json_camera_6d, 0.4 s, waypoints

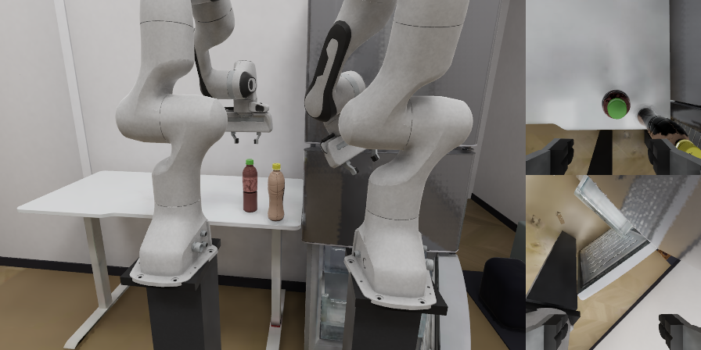R 306 -34 969, 50 86 -4, 80 -45 39, 78. L -63 -131 1236, 1 96 29, 99 4 -15, 62. Camera 937, 0 -96 -28
{"right": {"position": [0.306, -0.034, 0.969], "rotation": [-0.320, 0.232, 0.919, 0.802, -0.450, 0.393], "gripper": 0.078}, "left": {"position": [-0.063, -0.131, 1.236], "rotation": [0.156, -0.290, 0.944, 0.988, 0.038, -0.151], "gripper": 0.062}}

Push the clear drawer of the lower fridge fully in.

{"right": {"position": [0.298, 0.021, 0.974], "rotation": [-0.463, 0.475, 0.749, 0.591, -0.464, 0.660], "gripper": 0.078}, "left": {"position": [-0.053, -0.095, 1.264], "rotation": [0.149, -0.284, 0.947, 0.989, 0.039, -0.144], "gripper": 0.062}}
